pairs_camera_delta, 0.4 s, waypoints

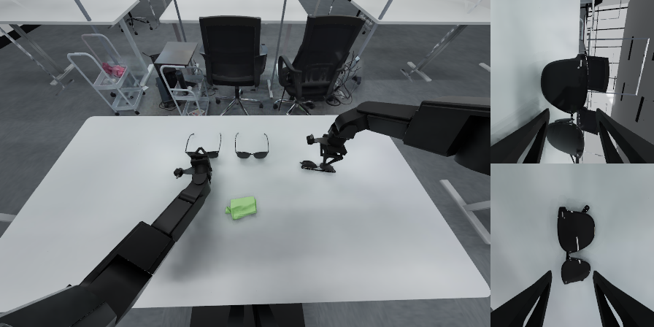R 335 -19 621, -4 67 74, 16 -73 67, 55. L -192 -40 651, -19 -71 68, -1 -69 -72, 61. Base. Camera 590, 1 -50 -87

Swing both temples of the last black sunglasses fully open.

R: position x=-10 y=+21 z=+20 rotation rx=-0.3 ry=-0.4 rz=-0.5 grip=+2 | L: position x=+5 y=+20 z=-11 rotation rx=-0.8 ry=+0.3 rz=-0.6 grip=+1 | base forward=+0 left=+0 turn_left=+0.0
